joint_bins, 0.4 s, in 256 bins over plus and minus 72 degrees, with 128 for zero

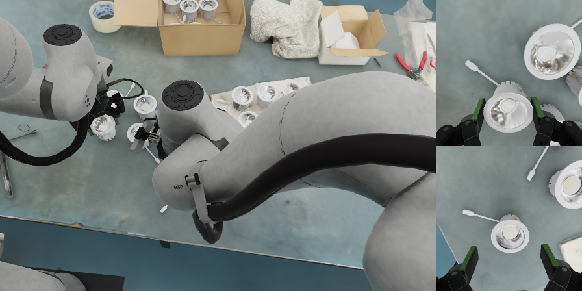R joints 30 9 17 -141 -5 150 -25, 324 52 88, 0 0 -100, 98 -21 0, 85. L joints -7 10 5 -147 -1 157 -34, 451 295 56, 0 1 -100, 58 -82 -1, 64. Camera 4 -1 888, 46 -3 -89, 9 -99 7

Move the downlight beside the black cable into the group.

130 138 125 130 122 136 133 254 128 131 128 129 127 130 129 86
